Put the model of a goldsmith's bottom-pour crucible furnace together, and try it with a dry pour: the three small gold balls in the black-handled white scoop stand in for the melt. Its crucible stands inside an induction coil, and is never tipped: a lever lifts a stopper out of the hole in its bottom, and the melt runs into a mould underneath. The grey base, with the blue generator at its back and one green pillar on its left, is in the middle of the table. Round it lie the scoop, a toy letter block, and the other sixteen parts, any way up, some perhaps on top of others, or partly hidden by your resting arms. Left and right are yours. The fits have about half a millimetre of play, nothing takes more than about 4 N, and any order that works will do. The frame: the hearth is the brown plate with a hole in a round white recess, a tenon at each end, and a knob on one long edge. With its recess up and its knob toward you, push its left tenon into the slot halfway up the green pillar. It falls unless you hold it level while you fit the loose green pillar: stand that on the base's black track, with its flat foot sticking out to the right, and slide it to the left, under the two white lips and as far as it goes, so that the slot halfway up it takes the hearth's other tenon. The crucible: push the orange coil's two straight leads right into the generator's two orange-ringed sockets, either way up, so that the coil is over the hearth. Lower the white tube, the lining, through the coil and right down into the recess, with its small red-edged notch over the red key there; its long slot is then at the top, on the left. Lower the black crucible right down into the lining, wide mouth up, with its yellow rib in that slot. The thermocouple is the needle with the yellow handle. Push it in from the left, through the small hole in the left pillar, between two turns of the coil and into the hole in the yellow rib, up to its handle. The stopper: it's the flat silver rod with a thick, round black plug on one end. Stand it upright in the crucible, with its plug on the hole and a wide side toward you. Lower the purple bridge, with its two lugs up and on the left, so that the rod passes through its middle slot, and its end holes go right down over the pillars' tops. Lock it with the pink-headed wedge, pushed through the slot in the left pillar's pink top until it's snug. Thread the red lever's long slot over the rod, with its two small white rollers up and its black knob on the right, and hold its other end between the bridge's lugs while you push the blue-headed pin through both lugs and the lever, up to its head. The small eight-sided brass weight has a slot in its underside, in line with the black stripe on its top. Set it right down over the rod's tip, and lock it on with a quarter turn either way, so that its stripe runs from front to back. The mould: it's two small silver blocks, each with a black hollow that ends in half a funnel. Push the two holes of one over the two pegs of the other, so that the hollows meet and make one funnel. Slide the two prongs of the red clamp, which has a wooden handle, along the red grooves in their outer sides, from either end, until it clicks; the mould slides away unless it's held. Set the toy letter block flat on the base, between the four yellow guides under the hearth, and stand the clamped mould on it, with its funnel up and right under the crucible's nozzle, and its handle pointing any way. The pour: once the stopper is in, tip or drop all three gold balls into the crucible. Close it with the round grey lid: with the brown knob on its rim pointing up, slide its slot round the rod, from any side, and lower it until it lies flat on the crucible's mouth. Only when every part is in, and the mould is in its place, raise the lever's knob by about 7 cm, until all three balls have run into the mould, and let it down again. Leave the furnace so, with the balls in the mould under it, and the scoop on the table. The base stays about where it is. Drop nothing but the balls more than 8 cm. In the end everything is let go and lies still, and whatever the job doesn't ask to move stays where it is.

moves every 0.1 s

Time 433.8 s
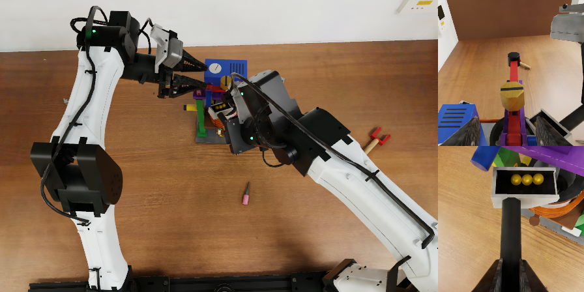C568 R505641315459582540588523543013 L493628341598522500499503400045

R499509499497499499490
R500505499
R500502499
hold
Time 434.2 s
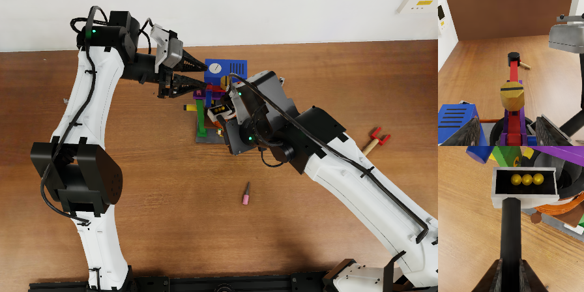C568 R505642315459583538587523543013 L493628341598522500499503400045

hold
R502503498499500501490
R504504495497501503490
R505502495496501507490
R505501495494500511490
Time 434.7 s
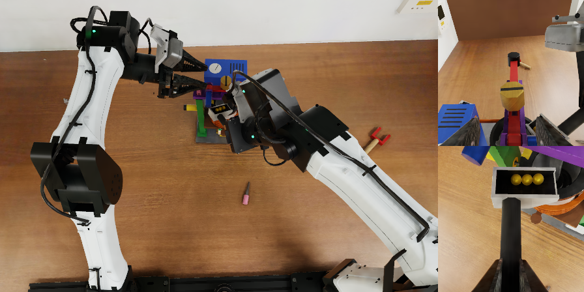C568 R505643316457582537587527542013 L493628341598522500499503400045

R504500493493500514490
R502498492492499516490
R501496490492499517490
R500495490492499517490
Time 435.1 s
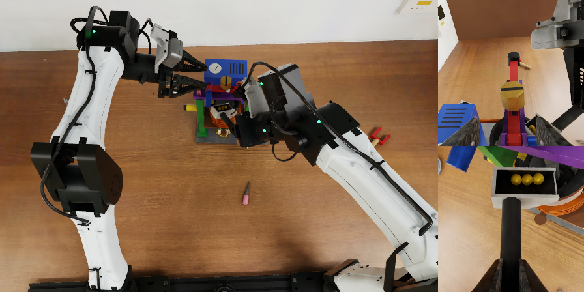C568 R507643317446578532582541539013 L493628341598522500499503400045

R500495489492499517490
R500495489492499517490
R500498489491499517490
R500500489490498517490
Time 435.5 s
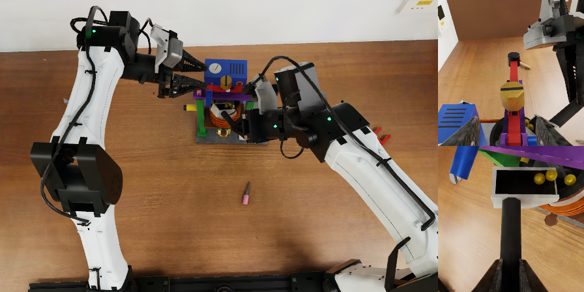C568 R508642318434571527575556535013 L493628341598522500499503400045

R500503489489498517490
R500505490488498516490
R498506489490498512490
R497506490491498509490
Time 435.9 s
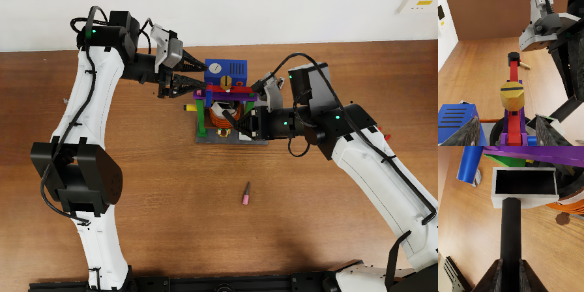C568 R509641318425562522566568531013 L493628341598522500499503400045

R498508490492499508490
R498504494494499506490
R498500496496499504490
R498500496497499503490
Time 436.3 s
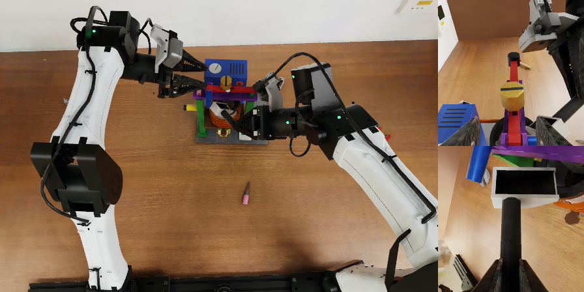C568 R508640317422559521562572531013 L493628341598522500499503400045

R498501497498500502490
R499501498
R499502498
R499501498
R499502498
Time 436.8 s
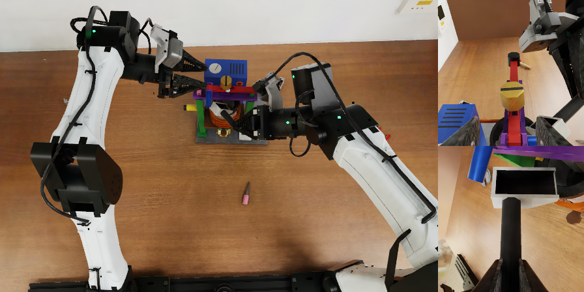C568 R508640317422559520562572530013 L493628341598522500499503400045

R499502498
R499502498
R500503497
R500503497
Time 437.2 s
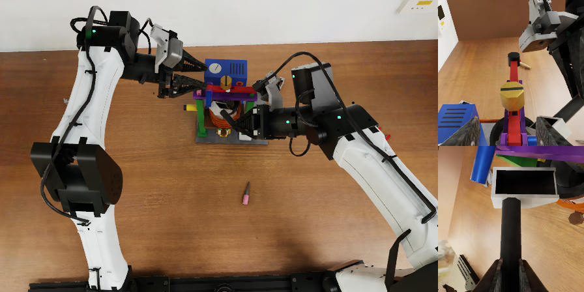C568 R508640317421558520561573530013 L493628341598522500499503400045

R500503498
R500503498
R500502499
hold
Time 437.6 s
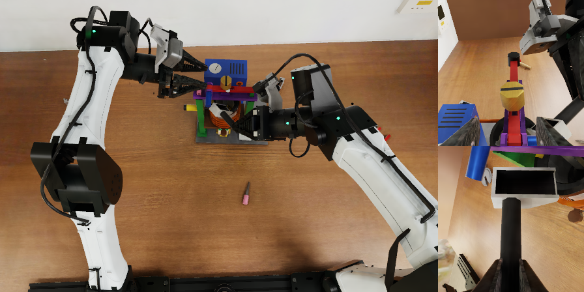C568 R508641317421558520561573529013 L493628341598522500499503400045

hold
hold
R500500496
R500500492
R501499483
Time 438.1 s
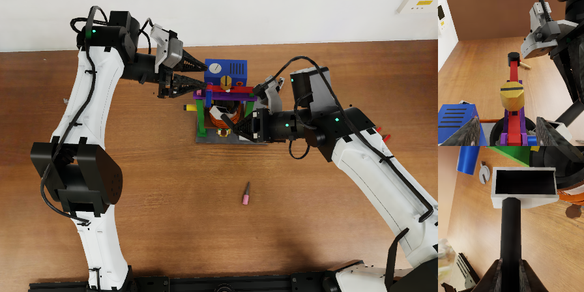C568 R508643316421559519562574528013 L493628341598522500499503400045

R502494477
R504494473503500500490
R505497472504500499490
R516506486509501496490
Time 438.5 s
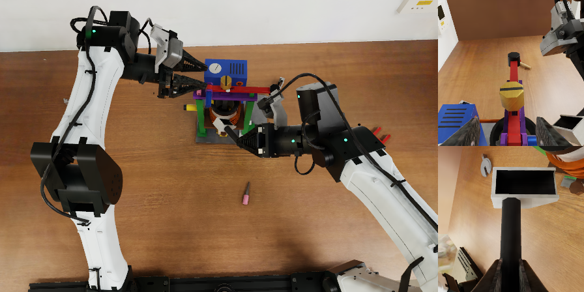C568 R510643308421558520561574529013 L493628341598522500499503400045

R526512499513502493490
R528514508514502492490
R534517512516502490490
R536516513518501489490
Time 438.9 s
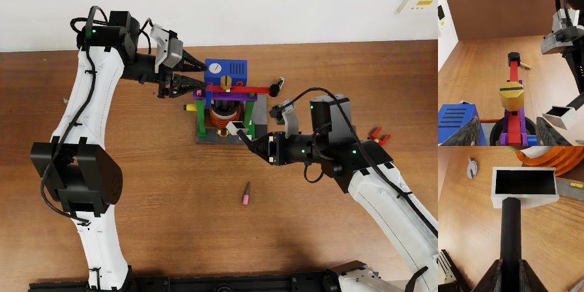C568 R519649309425560527566567534013 L493628341598522500499503400045

R539517513519501488490
R540518511519500486490
R541519508518500485490
R541518507518499485490
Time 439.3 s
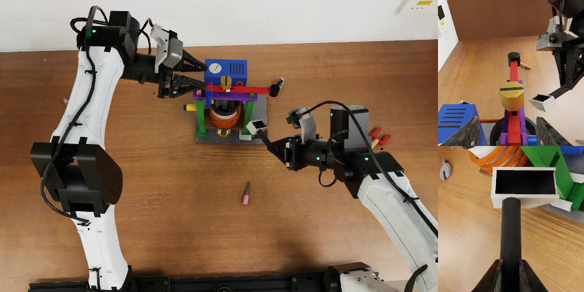C568 R531656312432563538573554541013 L493628341598522500499503400045

R540519506518499484490
R539521504516499484490
R539522503515499483490
R527513502511498487490
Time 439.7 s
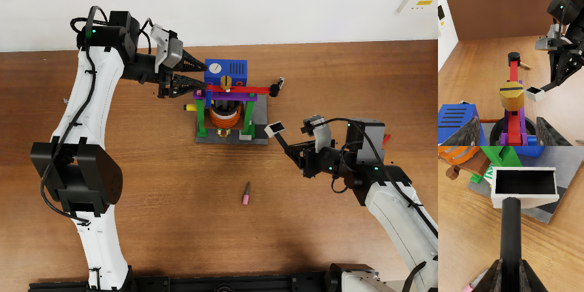C568 R543664313440565547579539547013 L493628341598522500499503400045

R526515501510498487490
R529519500510499487490
R535527498509500485490
R526520498507499488490
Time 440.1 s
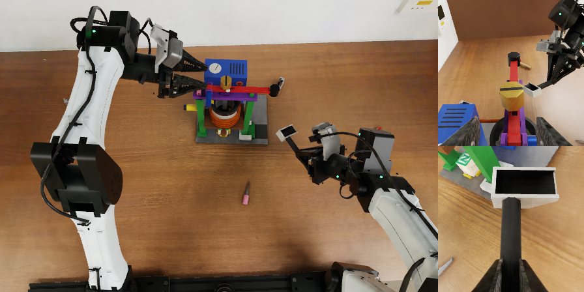C568 R552670312447566553583526549013 L493628341598522500499503400045

R525522496506499487490
R528526494505499486490
R533533490504500484490
R526526492503499487490
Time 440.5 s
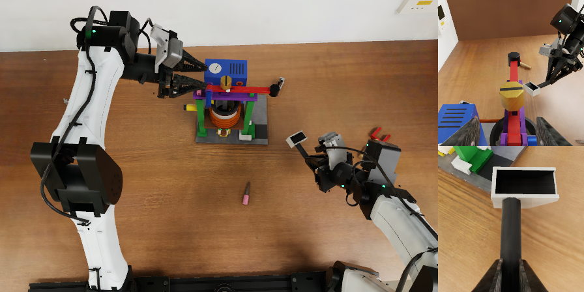C568 R560678310455568558585514550013 L493628341598522500499503400045

R522524492502498488490
R520522493503498489490
R519524492502499489490
R515520492501499491490
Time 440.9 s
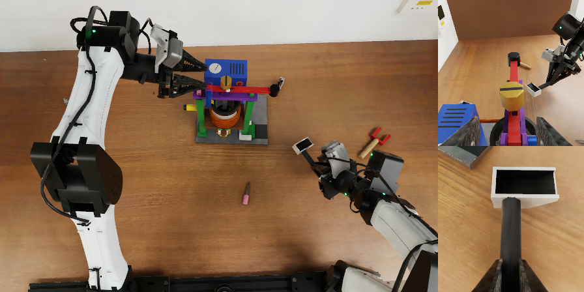C568 R565684308460569560586505552013 L493628341598522500499503400045

R510518494500499494490
R508516497500499495490
R505516498499500496490
R504514498498500497490
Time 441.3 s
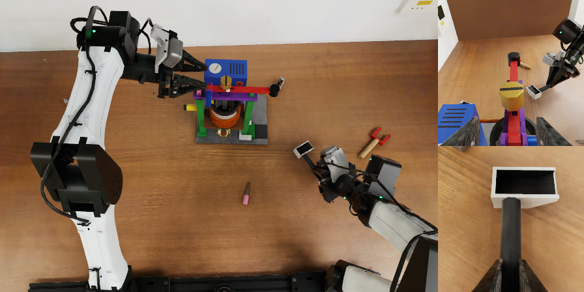C568 R567688307462570560585501552013 L493628341598522500499503400045

R504513498498501498490
R503513498
R503513498
R503512497
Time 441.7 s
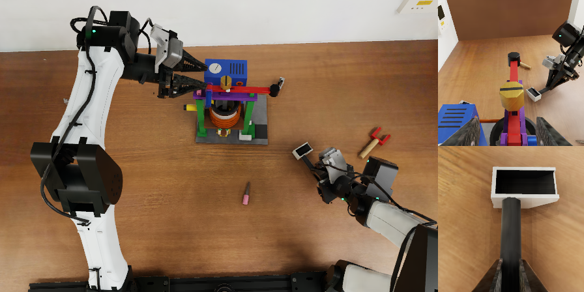C568 R567691307462570560585501552013 L493628341598522500499503400045

R503510498
R503507498
R503505499
R503504499
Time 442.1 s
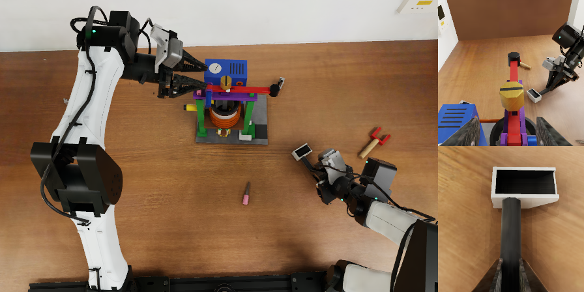C568 R567692307462570560585501552013 L493628341598522500499503400045

R503504499
R503504499
R503503499
R502502500
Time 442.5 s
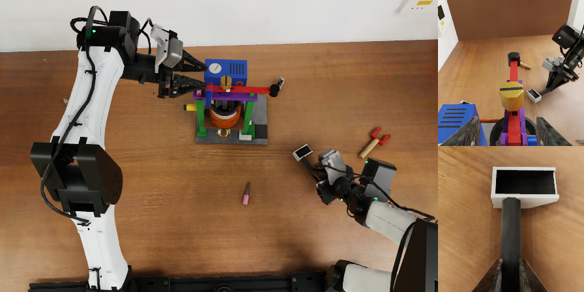C568 R567693307463571560586501552013 L493628341598522500499503400045

hold
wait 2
R501501500500500500522
R501501500500500500522
R500500500500500500516
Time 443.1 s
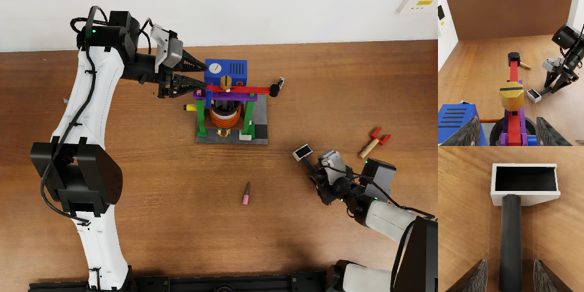C568 R567694307463572559585501552034 L493628341598522500499503400045

hold
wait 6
R501496498 L501497498501501502500
R502493496 L503494495503501505500
R507485489 L501486493508500512500
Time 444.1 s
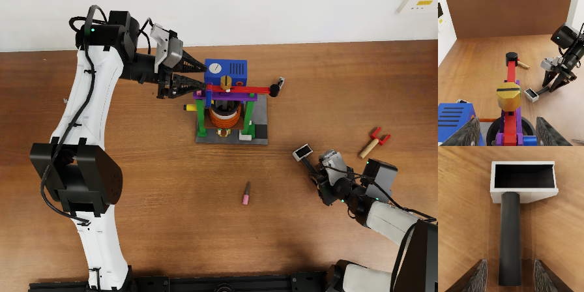C568 R568693305464573559586502551034 L492628341597524499499501400045

R510479484 L499481490512499518500
R509476487503498499500 L497471485516498522500
R507476491505496499500 L496464482519498523500
R503482498505496499500 L497469479515497524500
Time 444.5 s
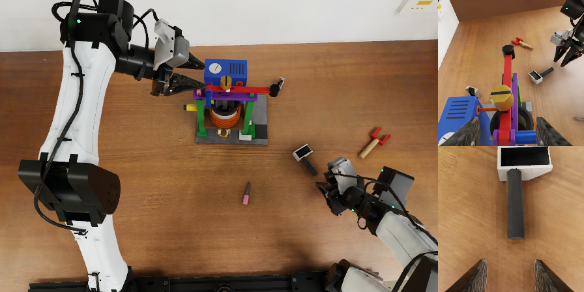C568 R571689298465574557587503549034 L491620336590542505499514401045

R502485505505496499500 L498477479511495524500
R500488508505497500500 L507495476501493523500
R501489508504498500500 L515507473494490521500
R502489508504498500500 L518518469488487520500
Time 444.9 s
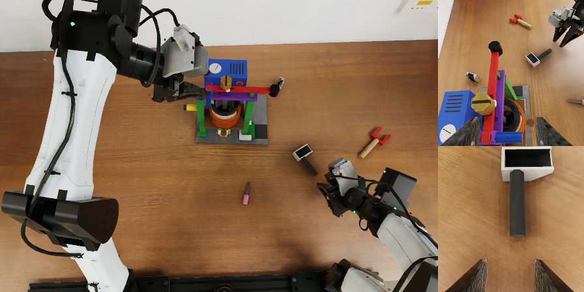C568 R571688298464573558586502551034 L495617327579560510499517401045

R502489508504498500500 L517524468485484519500
R501491507503499500500 L509520479487486515500
R500494504 L506520478489484514500
R500497502 L506522475490482514500
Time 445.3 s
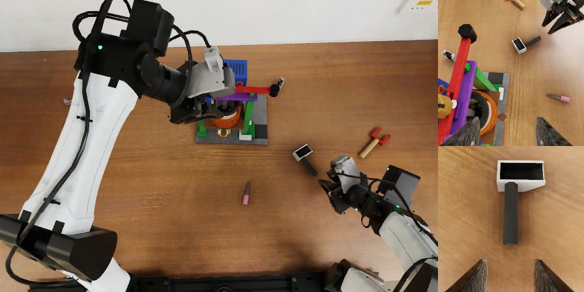C568 R572686300464572559585500552034 L501623318568572510509506401045

L505518477491484512500
L503516475493482512500
L501520474494479512500
L500519477494482511500
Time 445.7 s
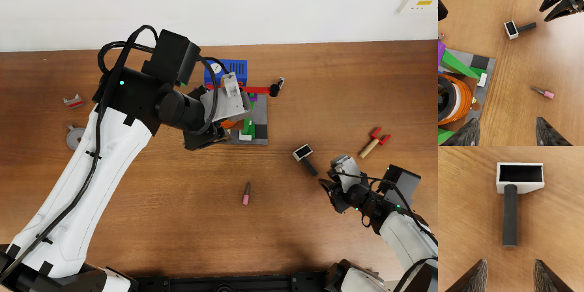C568 R572685300463572560585500552034 L504629308558580514522500403045

L497519477495480511500
L495523477497477511500
L494520479498481509500
L491519479499478508500
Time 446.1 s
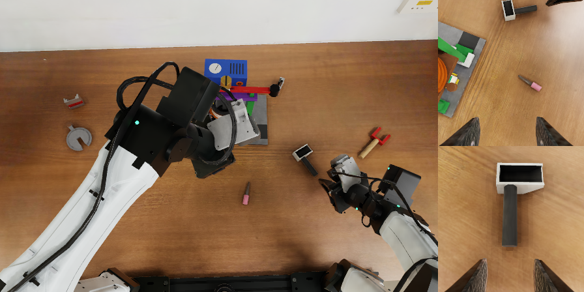C568 R572685300463572560585500552034 L504635299549585520538500407045

L489522479501475507500
L490520482500479507500
L487520483502477505500
L485524483504474504500
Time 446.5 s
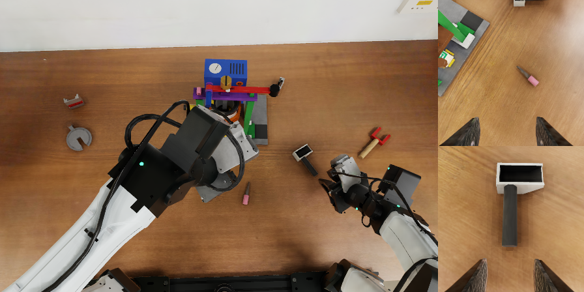C568 R572685300463572560585500552034 L503641291541587529553503416045

L486520485503479504500
L486520489503476503500
L487524491505474501500
L496534492502473501500
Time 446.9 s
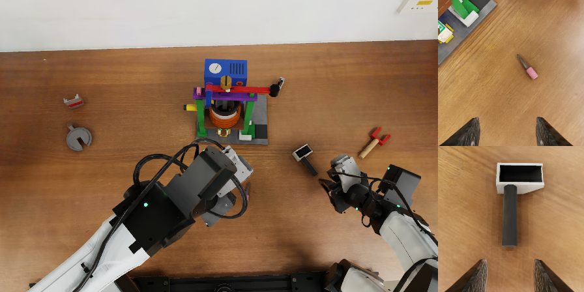C568 R572685300463572560585500552034 L501648284534586538568505427045

L505536499500472501500
L508530505499475501500
L511535504498476502500
L514537503498477502500
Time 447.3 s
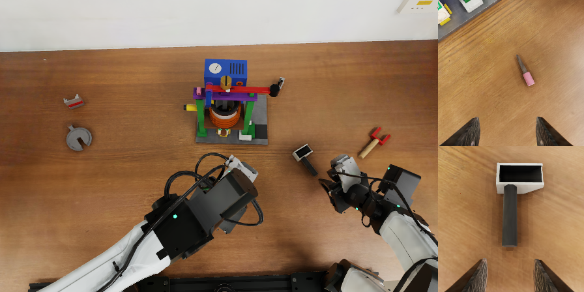C568 R572685300463572560585500552034 L507657283528586543582502442045

L517541502497477502500
L508531503498482502500
L507531501500482502500
L510532499501482501500
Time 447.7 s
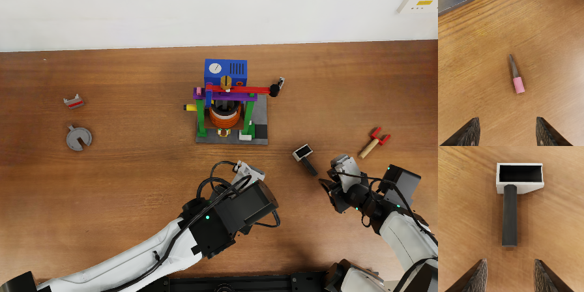C568 R572685300463572560585500552034 L513666282523587543590499456045

L512539497501482502500
L505534498501484503500
L501528502502486502500
L500524505503489502500
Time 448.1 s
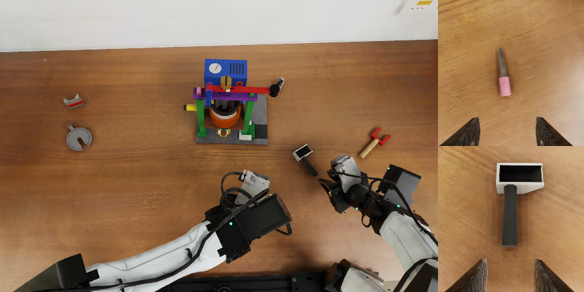C568 R572685300463572560585500552034 L517675281519587545594496467045

L499524505503491503500
L497524503502493504500
L497520503502494504500
L496517503503495504500
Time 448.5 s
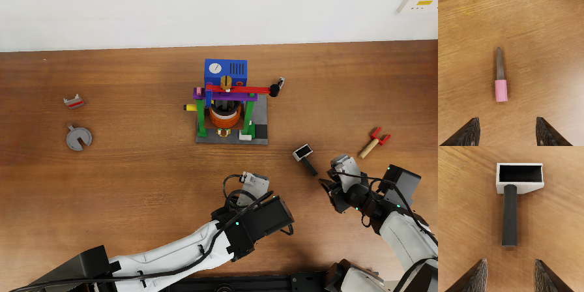C568 R572685300463572560585500552034 L519680281517587545596495472045

L496516505503496505500
L494515506503497505500
L494515508503498505500
L493514508503498505500
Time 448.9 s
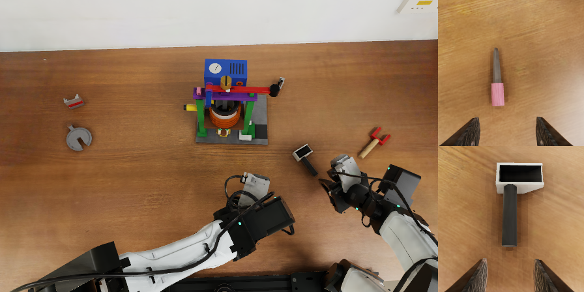C568 R572685300463572560585500552034 L519682282517587546596495473045

L492513506502498506500
L491512505502498506500
L492510505502498505500
L492509505502498505500
L492509505502498505500
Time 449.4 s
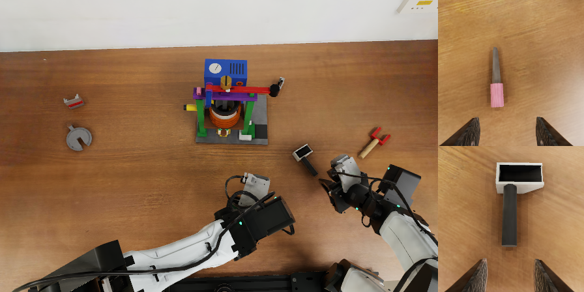C568 R572685300464572560585500552034 L520683282517587546596496473045

L492509505502498505500
L493507505502498504500
L495504504502499503500
L497501503
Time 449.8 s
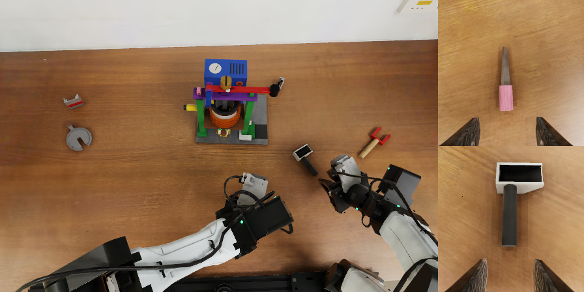C568 R572685300464572560585500552034 L518685283513587547597499475045

hold
hold
hold
hold
L501504502
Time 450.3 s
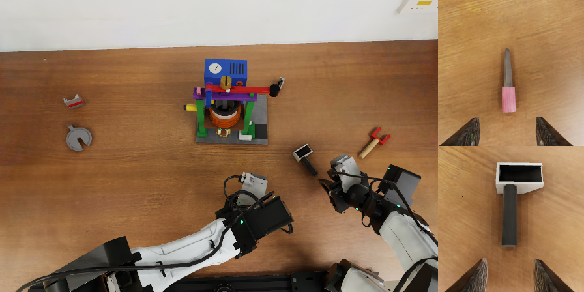C568 R572685300464572560585500552034 L518685283512587548597500475045

L501507504500500500500
L501513506
L500514506499499501500
L500514506
